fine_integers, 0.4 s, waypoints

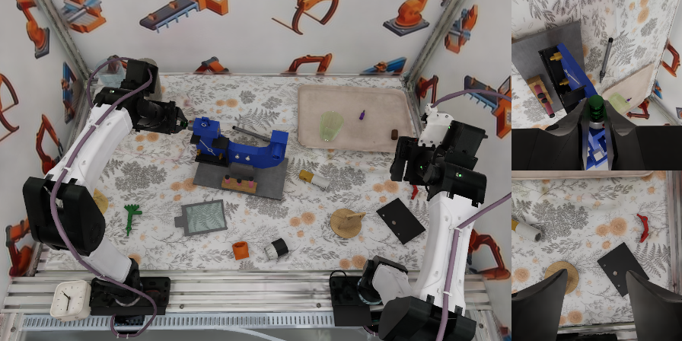R 240 -374 232, 70 -6 -71, -9 -100 -1, 63. L 390 185 207, 48 -15 -86, 85 -16 50, 14. Camera -172 7 954, 49 -2 -87, -1 -100 2
23993,-37385,23244,28756,-1292,11851,6287,38980,18478,20662,20769,16896,4034,1422

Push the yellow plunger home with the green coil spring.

24006,-37387,23265,28738,-1300,11877,6230,38765,17547,20708,20737,16867,4059,0
